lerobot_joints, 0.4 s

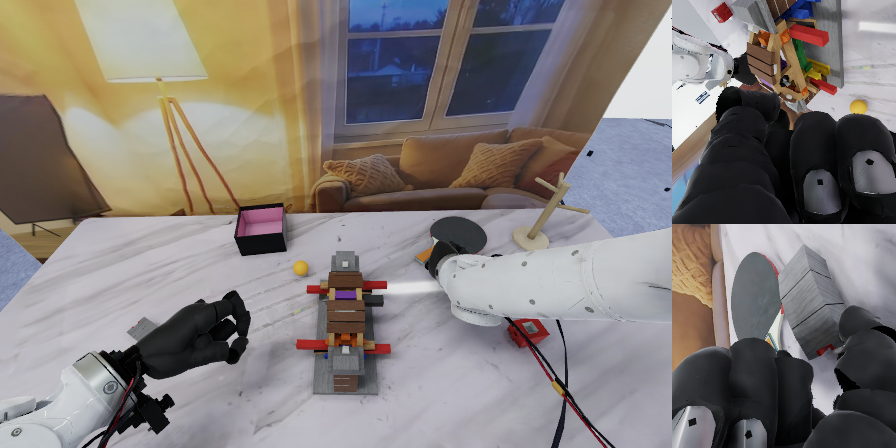R joints -5 -67 -58 -67 -37 22 15, 605 -297 52, 30 -73 -61, -93 -37 -1, 54, tips -69 -99 192, -58 -167 207, -50 -116 104, -25 -109 113, -14 -106 107. L joints 42 -8 5 -127 -15 0 31, 360 126 213, 12 -93 -35, 97 19 -16, 0, tips -9 133 200, -4 126 193, -23 116 122, -2 109 119, 11 106 112. Camera 164 -9 619, 72 1 -69, 0 -100 -2
{"right_j1.pos": -5.4, "right_j2.pos": -67.5, "right_j3.pos": -58.1, "right_j4.pos": -66.8, "right_j5.pos": -36.7, "right_j6.pos": 21.9, "right_j7.pos": 14.9, "right_grip.pos": 57, "right_thumb_x.pos": -68.5, "right_thumb_y.pos": -98.8, "right_thumb_z.pos": 192.2, "right_index_x.pos": -57.5, "right_index_y.pos": -166.8, "right_index_z.pos": 206.9, "right_middle_x.pos": -49.7, "right_middle_y.pos": -115.7, "right_middle_z.pos": 103.6, "right_ring_x.pos": -25.5, "right_ring_y.pos": -108.7, "right_ring_z.pos": 112.7, "right_little_x.pos": -14.1, "right_little_y.pos": -106.5, "right_little_z.pos": 107.3, "left_j1.pos": 42.5, "left_j2.pos": -7.5, "left_j3.pos": 5.1, "left_j4.pos": -126.9, "left_j5.pos": -14.7, "left_j6.pos": 0.3, "left_j7.pos": 30.9, "left_grip.pos": 0, "left_thumb_x.pos": -9.3, "left_thumb_y.pos": 132.5, "left_thumb_z.pos": 200.0, "left_index_x.pos": -3.6, "left_index_y.pos": 126.0, "left_index_z.pos": 193.1, "left_middle_x.pos": -23.3, "left_middle_y.pos": 116.1, "left_middle_z.pos": 121.6, "left_ring_x.pos": -2.4, "left_ring_y.pos": 109.4, "left_ring_z.pos": 119.2, "left_little_x.pos": 11.3, "left_little_y.pos": 106.2, "left_little_z.pos": 111.6}

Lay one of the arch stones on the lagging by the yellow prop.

{"right_j1.pos": -8.0, "right_j2.pos": -67.4, "right_j3.pos": -57.8, "right_j4.pos": -62.4, "right_j5.pos": -36.4, "right_j6.pos": 20.7, "right_j7.pos": 12.4, "right_grip.pos": 60, "right_thumb_x.pos": -67.7, "right_thumb_y.pos": -99.6, "right_thumb_z.pos": 192.1, "right_index_x.pos": -57.4, "right_index_y.pos": -166.6, "right_index_z.pos": 206.9, "right_middle_x.pos": -49.8, "right_middle_y.pos": -115.8, "right_middle_z.pos": 103.6, "right_ring_x.pos": -25.5, "right_ring_y.pos": -108.8, "right_ring_z.pos": 112.7, "right_little_x.pos": -14.1, "right_little_y.pos": -106.4, "right_little_z.pos": 107.4, "left_j1.pos": 42.5, "left_j2.pos": -7.5, "left_j3.pos": 5.1, "left_j4.pos": -126.9, "left_j5.pos": -14.7, "left_j6.pos": 0.3, "left_j7.pos": 30.9, "left_grip.pos": 0, "left_thumb_x.pos": -10.1, "left_thumb_y.pos": 132.4, "left_thumb_z.pos": 200.4, "left_index_x.pos": -3.6, "left_index_y.pos": 126.2, "left_index_z.pos": 193.3, "left_middle_x.pos": -23.3, "left_middle_y.pos": 116.1, "left_middle_z.pos": 121.6, "left_ring_x.pos": -2.4, "left_ring_y.pos": 109.4, "left_ring_z.pos": 119.2, "left_little_x.pos": 11.2, "left_little_y.pos": 106.3, "left_little_z.pos": 111.5}
